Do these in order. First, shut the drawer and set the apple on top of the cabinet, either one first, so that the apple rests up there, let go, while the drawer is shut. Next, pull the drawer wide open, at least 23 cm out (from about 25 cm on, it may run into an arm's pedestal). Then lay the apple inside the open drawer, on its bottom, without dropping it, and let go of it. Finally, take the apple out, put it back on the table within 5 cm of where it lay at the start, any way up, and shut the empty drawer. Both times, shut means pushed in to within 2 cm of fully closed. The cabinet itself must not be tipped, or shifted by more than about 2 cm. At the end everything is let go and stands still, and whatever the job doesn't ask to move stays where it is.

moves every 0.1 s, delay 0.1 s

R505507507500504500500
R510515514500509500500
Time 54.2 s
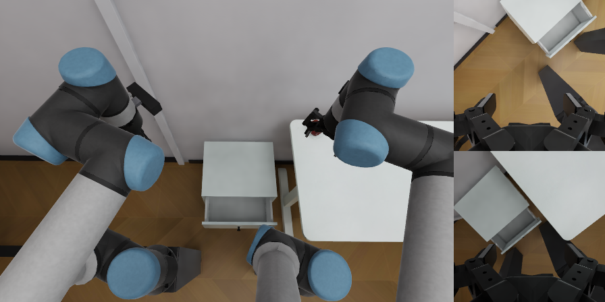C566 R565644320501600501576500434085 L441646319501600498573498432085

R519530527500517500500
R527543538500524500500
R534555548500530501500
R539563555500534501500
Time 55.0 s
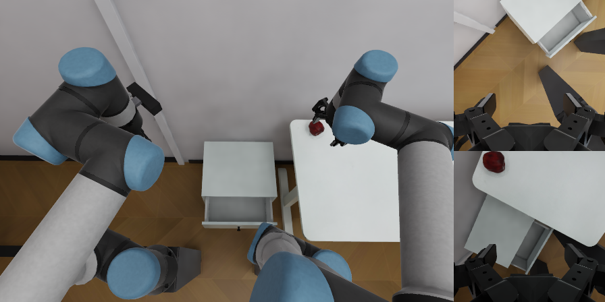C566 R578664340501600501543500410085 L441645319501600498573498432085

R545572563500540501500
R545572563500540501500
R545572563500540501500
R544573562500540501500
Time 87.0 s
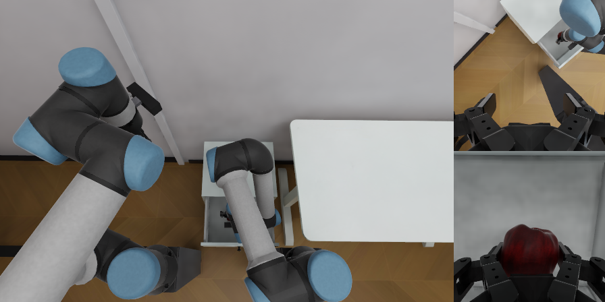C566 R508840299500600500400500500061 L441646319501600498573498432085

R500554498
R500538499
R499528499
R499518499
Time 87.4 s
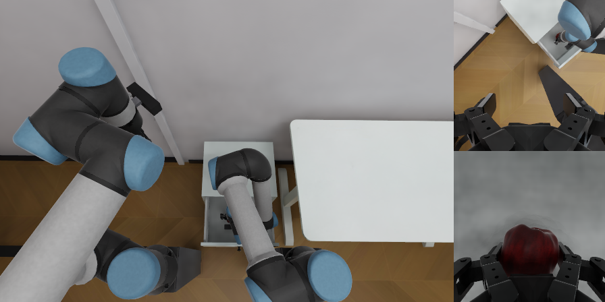C566 R508854299500600500400500500061 L441646319501600498573498432085

R499511500
R499506500500500499524
R500503500500500499524
R500493499500500499524
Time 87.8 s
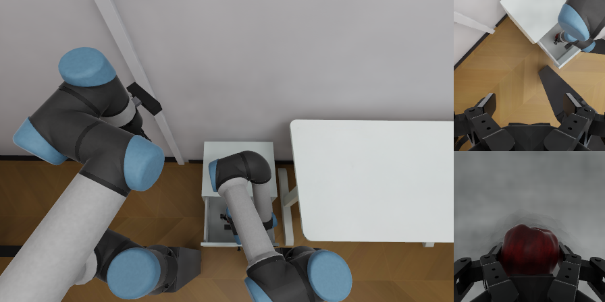C566 R508858299500600501400500500061 L441646319501600498573498432085

R500485499500500500524
R499472499500500500518
R499461501
R499459501
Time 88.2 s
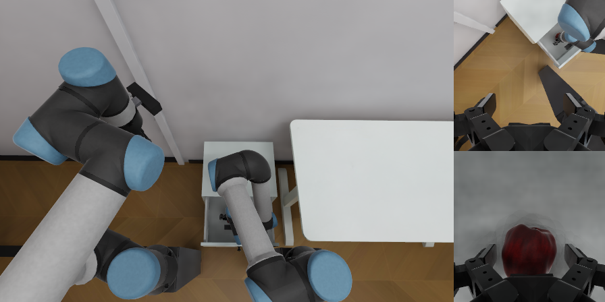C566 R508855298501600500400501500085 L441646319501600498573498432085

R499459502
R499470502
R499479502
R498488502
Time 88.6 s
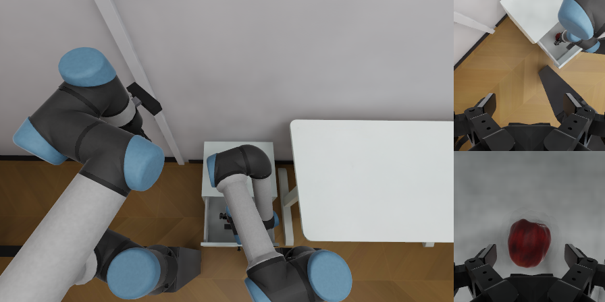C566 R508846298501600500400501500085 L441646319501600498573498432085

R499493502
R499496502
R499497502
R499497501
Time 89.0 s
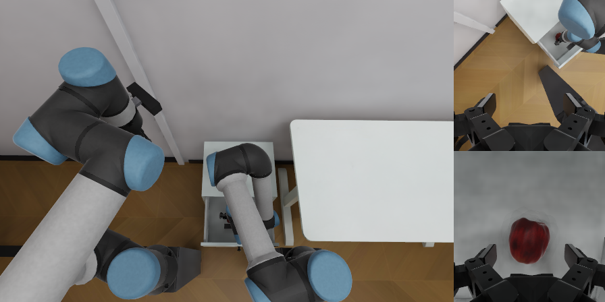C566 R508844298501600500400501500085 L441646319501600498573498432085

R499498501
hold
hold
hold
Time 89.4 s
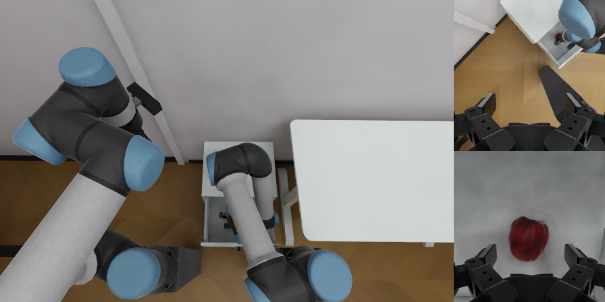C566 R508844299500600501400500500085 L441646319501600498573498432085

hold
R502512500
R505524500
R505535500
R505543500
R504542499
R503539499
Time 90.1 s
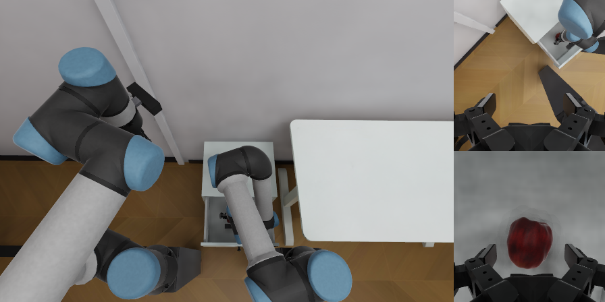C566 R508850299500600501400500500085 L441646319501600498573498432085

R503528498
R502519498
R502511498499500500460
R502506498499500500460
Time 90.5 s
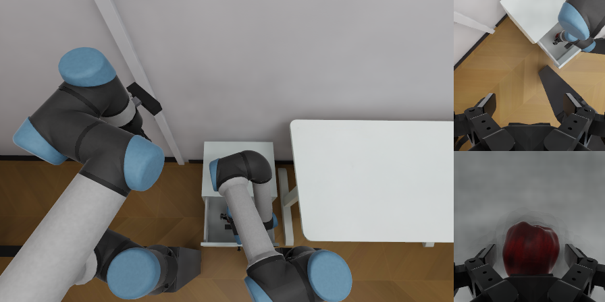C566 R509857299500600501400500500085 L441646319501600498573498432085

R502504498499500500460
R502503498499500500460
R502502498499501500460
R502502498499501500460
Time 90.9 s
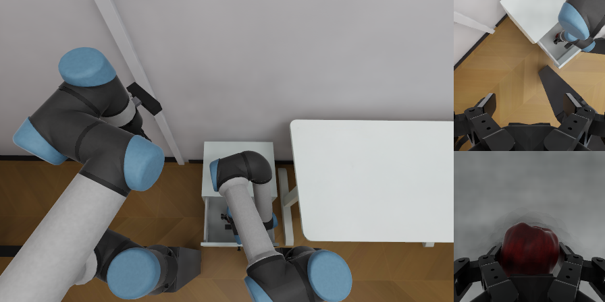C566 R509858299500600501400500500062 L441646319501600498573498432085

R502490498500500500460
R502479498500500499460
R501468499
R501460500
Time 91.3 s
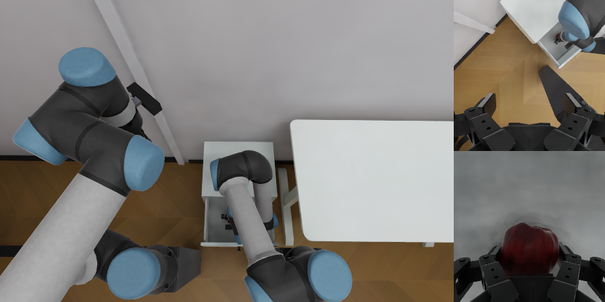C566 R509857299500600500400500500061 L441646319501600498573498432085

R500467501
R500476501
R500485501
R500491501
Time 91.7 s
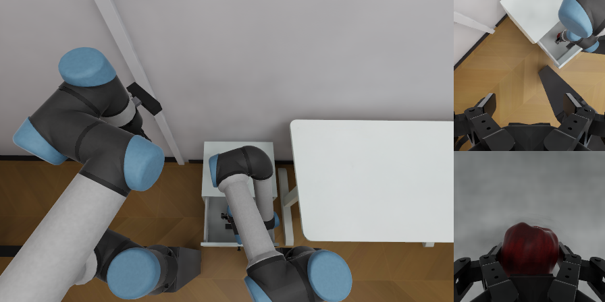C566 R509849299500600500400500500061 L441646319501600498573498432085

R500495501
R499497501
hold
hold
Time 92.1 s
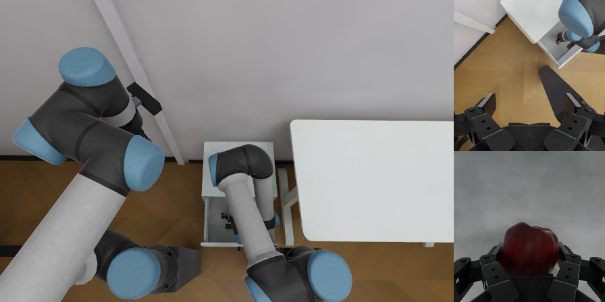C566 R509847299501600500400501500061 L441646319501600498573498432085

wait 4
R501488501
R501476500
R501450501
R501429501
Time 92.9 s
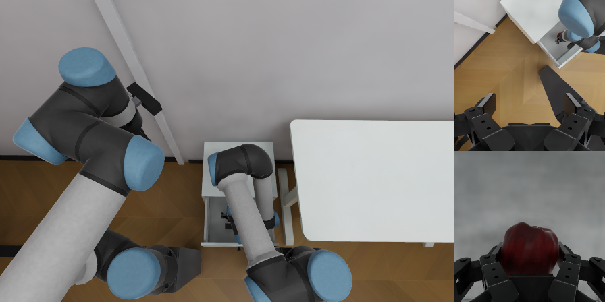C566 R509845299501600501400501500060 L441646319501600498573498432085

R502410504
R504397506
R509390511
R513386515
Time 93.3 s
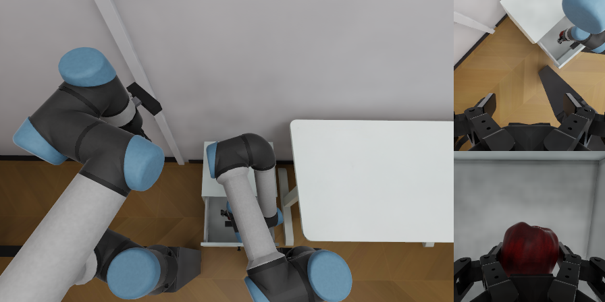C566 R509825300501600501400501500060 L441646319501600498573498432085

R519387521
R524388525
R531391532
R536394536
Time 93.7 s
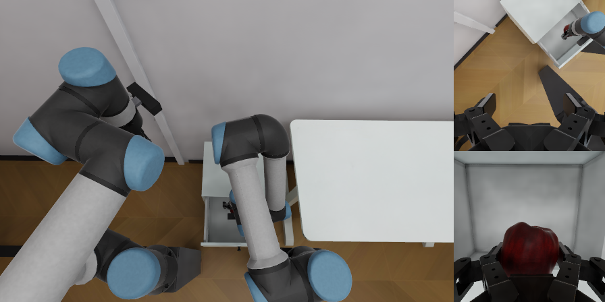C566 R513798306501600501400501500060 L441646319501600498573498432085

R541398542
R544402545
R547404548
R548405549
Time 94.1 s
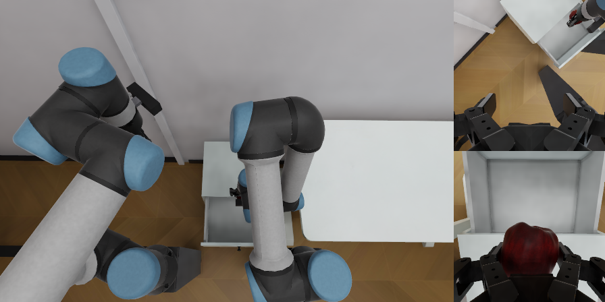C566 R521773316501600501400501500060 L441646319501600498573498432085

R551407551
R552408552
R557413554
R561417557
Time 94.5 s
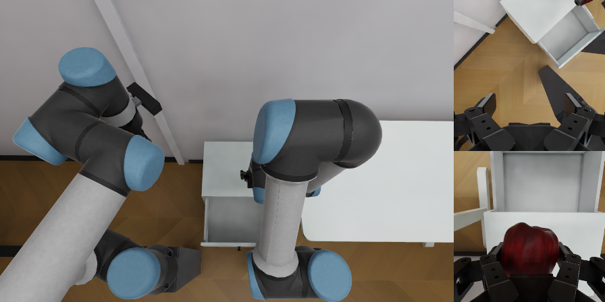C566 R532751330501600501400501500060 L441646319501600498573498432085

R568425559
R574432561
R581442563
R586451565
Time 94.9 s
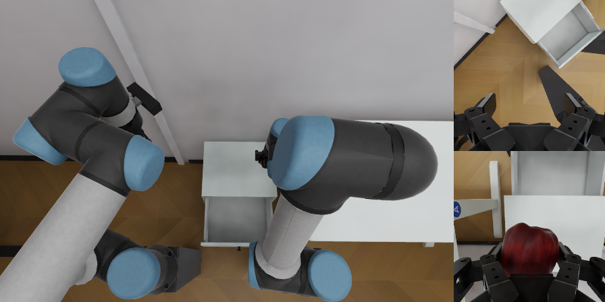C566 R547733345501600500400501500060 L441646319501600498573498432085

R591462565
R594471565
R597482564
R599491563
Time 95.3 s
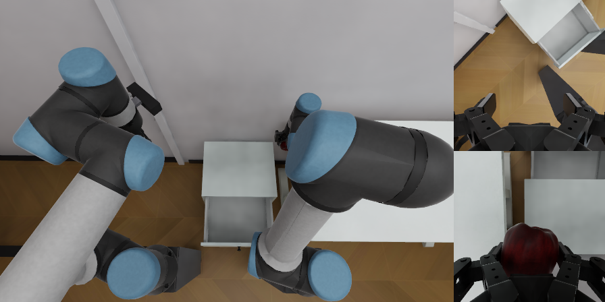C566 R568723361501600501400501500060 L441646319501600498573498432085

R595499559
R589505554
R576513545
R563521537
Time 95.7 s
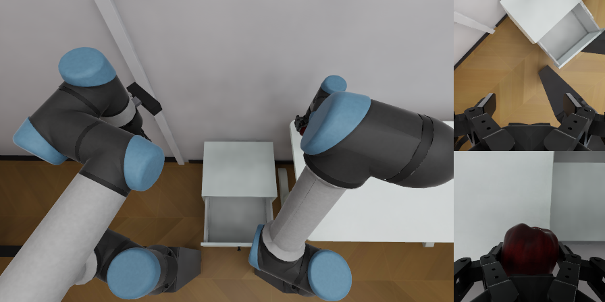C566 R590721377501600501400501500060 L441646319501600498573498432085

R548532528
R535542520
R523542513
R514540507
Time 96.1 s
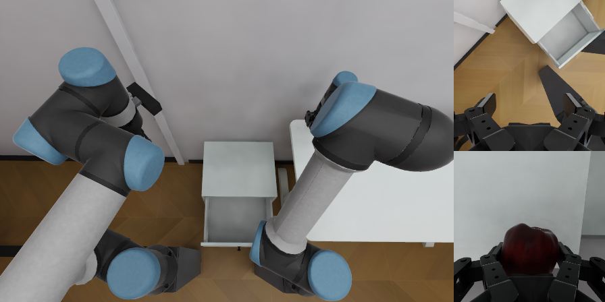C566 R602728385501600501400501500060 L441646319501600498573498432085

R508533504
R505527501
R503519500
R502512500
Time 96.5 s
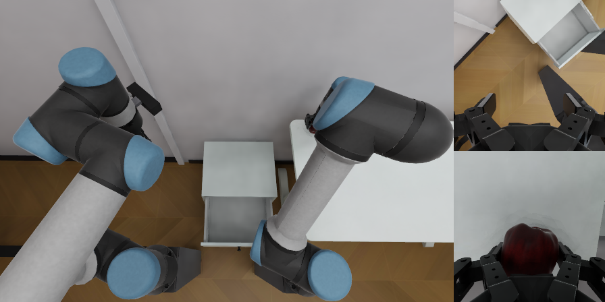C566 R604736387501600500400501500060 L441646319501600498573498432085

R502507500500500501525
R502504500500500501525
R502493500500500501525
R502484499500501501525
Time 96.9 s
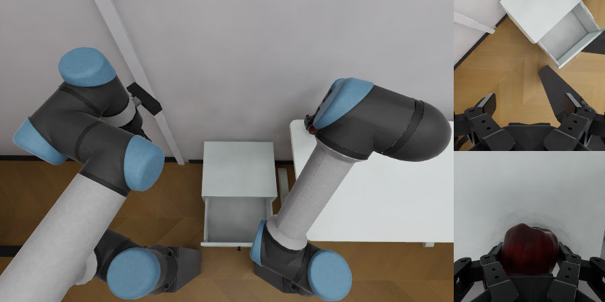C566 R604738387501600500400501500064 L441646319501600498573498432085

R501468499500501500518
R501454499
R501451500
R501451500
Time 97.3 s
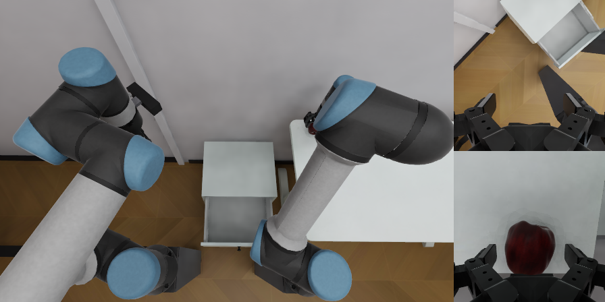C566 R604732387500600500400500500085 L441646319501600498573498432085

R501463500
R501475500
R501485500
R501492500
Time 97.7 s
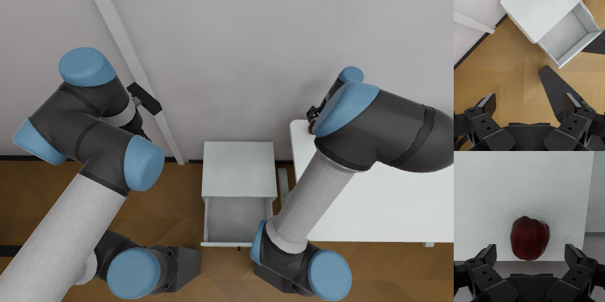C566 R604723387500600500400500500085 L441646319501600498573498432085

R501496500
hold
hold
R500502500
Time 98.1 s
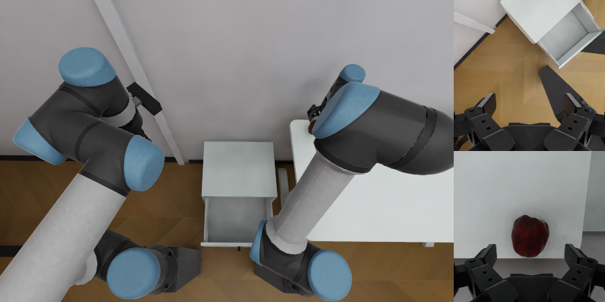C566 R605721387500600500400500500085 L441646319501600498573498432085

R500502500
R500502500
R500502500
R500502499
R500502499
R500502499
R499502499
R499502499
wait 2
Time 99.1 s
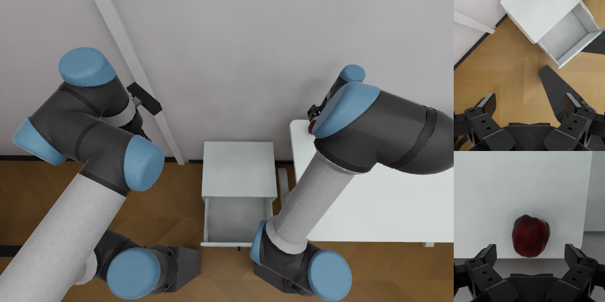C566 R605721387501600501400501501085 L441646319501600498573498432085

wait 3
R490500493
R480500486499500499500
R461501472498500497500
R444500460498500496500
R429500449498500494500
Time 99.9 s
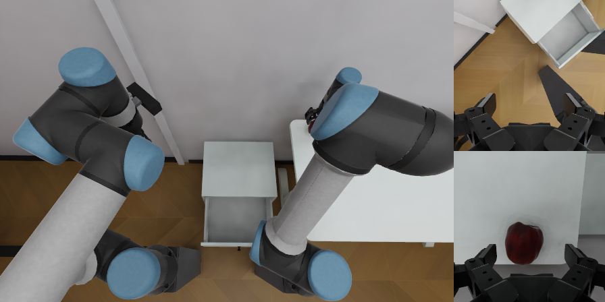C566 R600722383501600499400501501085 L441646319501600498573498432085

R419500441497500493500
R413502436497500493500
R411503433497500493500
R412507430497500493500
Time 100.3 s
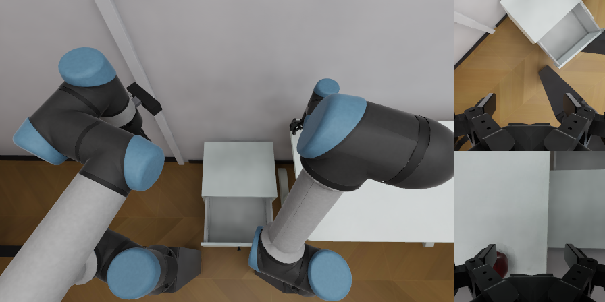C566 R582723369506600497400506501085 L441646319501600498573498432085

R413511427498501492500
R417518424498501492500
R421523422498501492500
R427531419498501492492
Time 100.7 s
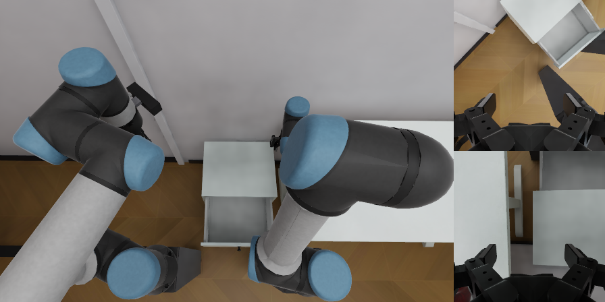C566 R562726351512599494401512501085 L441646319501600498573498432085

R432536417497500493492
R439544416497500493485
R444550415497500493486
R451556414497500492487
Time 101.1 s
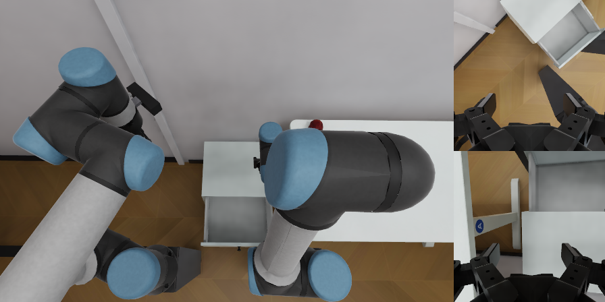C566 R545735330518598492402518501077 L441646319501600498573498432085

R456560414497500492487
R460563414497501492487
R462565414497501492487
R463566414497501493486
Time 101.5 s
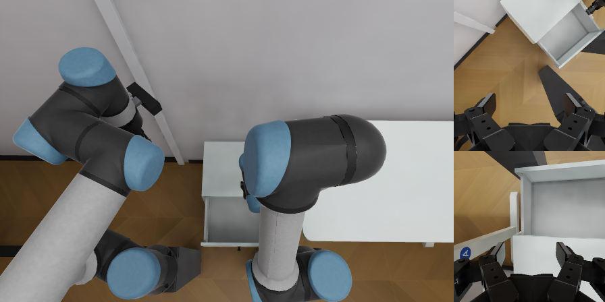C566 R535749309525596489403525501064 L441646319501600498573498432085

R464567413497500493487
R464568413497500493486
R465568413497500493487
R465569414497500492487
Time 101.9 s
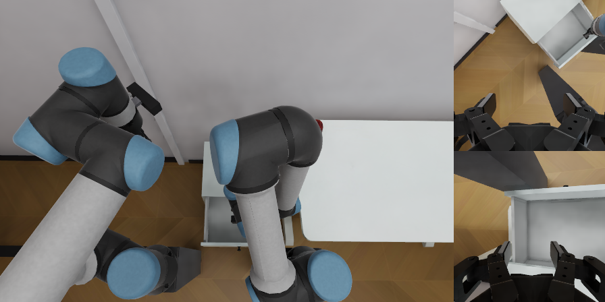C566 R526766288530594487405531501050 L441646319501600498573498432085

R465570414497501492487
R467575420497501492487
R469580425497501493487
R474588437498500495492
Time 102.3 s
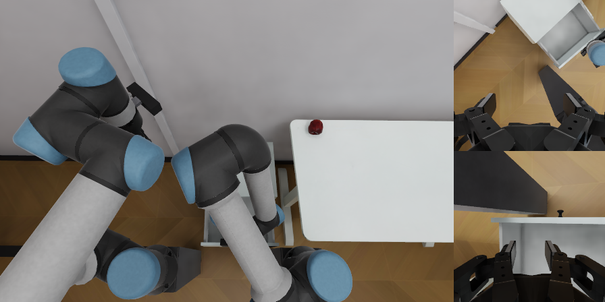C566 R519783268536592484407537501037 L441646319501600498573498432085

R478594446499500496493
R484598461
R489600473
R493587485
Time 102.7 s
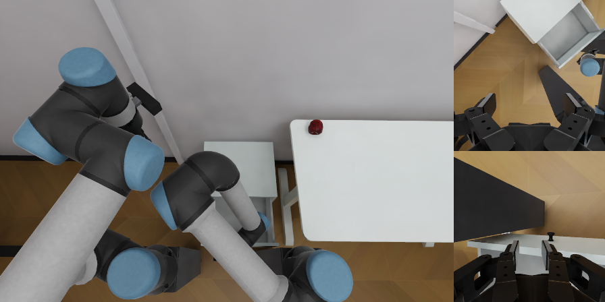C566 R514804254540590483409541500030 L441646319501600498573498432085

R496575493
R498554504
R499538512
R499523517
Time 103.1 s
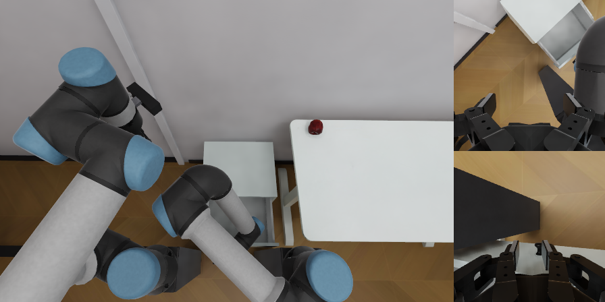C566 R513823252541590483409541500030 L441646319501600498573498432085

R499513520
R500508524501499501500
R500505528503499501500
R501504543507497501500
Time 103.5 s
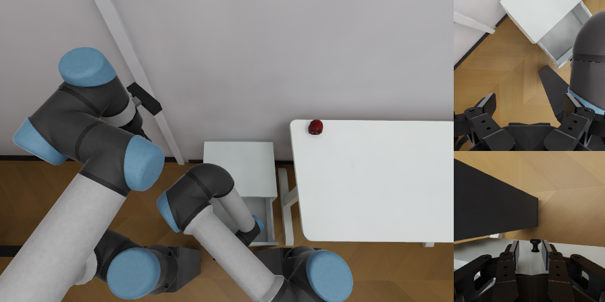C566 R513827256540590483409541500030 L441646319501600498573498432085

R501504557511496501500
R501504571515494502500
R502504581517493502500
R502504588519493503500
